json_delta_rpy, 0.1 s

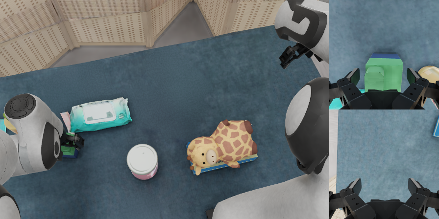R 403 -546 207, 0 0 -100, -18 98 0, 85. L 366 220 64, 1 0 -100, 30 95 0, 85. Camera 15 -20 1012, 38 -10 -92, -26 -97 0

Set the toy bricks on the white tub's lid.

{}
